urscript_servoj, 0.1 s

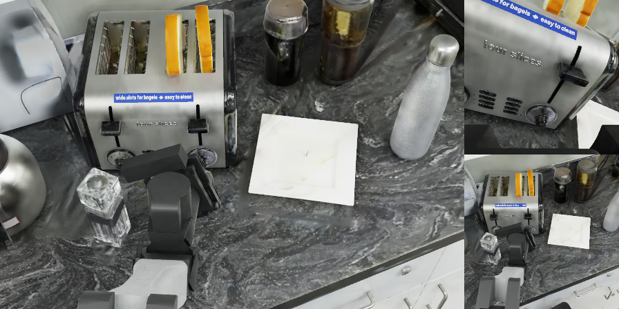R joints -33 87 35 36 1 -21, 348 -248 66, 80 -54 -26, -44 -83 36, 37. Camera -192 -15 905, 53 -29 -79, -50 -87 -1
servoj([-0.5781, 1.5109, 0.6117, 0.6296, 0.0116, -0.3730])
rq_move(128)

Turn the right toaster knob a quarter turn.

servoj([-0.5738, 1.5250, 0.5710, 0.7263, 0.0197, -0.3862])
rq_move(130)
